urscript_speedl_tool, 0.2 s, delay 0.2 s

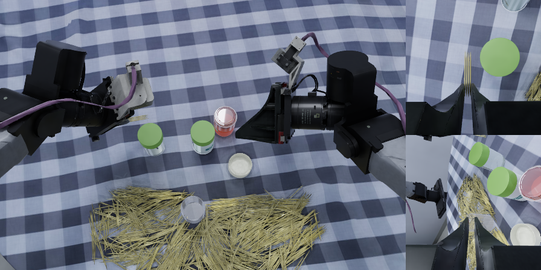R 69 607 232, -94 30 16, 35 79 51, 7. L -158 649 274, 58 75 31, 32 14 -94, 8. Camera 757, -1 94 34, 100 1 0

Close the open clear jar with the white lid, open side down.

speedl(in_tool([0.000, 0.000, 0.000, 0.00, 0.00, -0.02]), a=5) # right
rq_move(255) # right
speedl(in_tool([0.000, 0.000, 0.000, 0.00, 0.00, 0.00]), a=5) # left
rq_move(245) # left
